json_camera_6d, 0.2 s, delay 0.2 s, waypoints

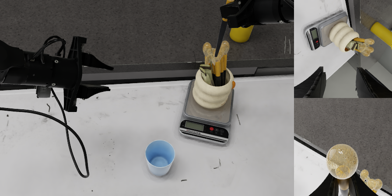R 162 -174 540, -51 -20 84, 80 -47 38, 13. L -90 -43 586, 71 4 70, 16 -98 -10, 36. Camera 717, 0 -59 -81
{"right": {"position": [0.162, -0.174, 0.540], "rotation": [-0.320, -0.859, -0.400, 0.796, -0.473, 0.378], "gripper": 0.013}, "left": {"position": [-0.090, -0.043, 0.586], "rotation": [-0.681, -0.184, 0.709, 0.159, -0.982, -0.101], "gripper": 0.036}}

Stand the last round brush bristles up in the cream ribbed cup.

{"right": {"position": [0.184, -0.188, 0.557], "rotation": [-0.298, -0.874, -0.384, 0.850, -0.426, 0.311], "gripper": 0.000}, "left": {"position": [-0.110, -0.045, 0.598], "rotation": [-0.721, -0.245, 0.648, 0.196, -0.969, -0.149], "gripper": 0.038}}
